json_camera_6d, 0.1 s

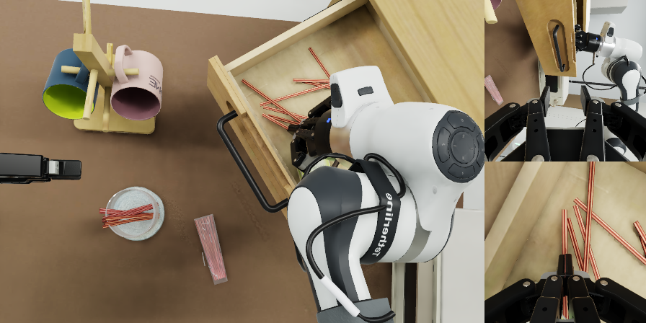R 88 -49 793, -38 -10 92, 52 -85 12, 3. L -226 12 651, 95 3 32, 32 -9 -94, 44. Camera 1010, 9 -10 -99
{"right": {"position": [0.088, -0.049, 0.793], "rotation": [-0.765, -0.525, -0.372, 0.519, -0.845, 0.125], "gripper": 0.003}, "left": {"position": [-0.226, 0.012, 0.651], "rotation": [-0.005, -0.995, 0.097, 0.318, -0.094, -0.943], "gripper": 0.044}}

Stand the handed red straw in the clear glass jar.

{"right": {"position": [0.090, -0.050, 0.768], "rotation": [-0.767, -0.525, -0.369, 0.518, -0.846, 0.128], "gripper": 0.000}, "left": {"position": [-0.226, 0.012, 0.651], "rotation": [-0.005, -0.995, 0.096, 0.318, -0.092, -0.944], "gripper": 0.045}}
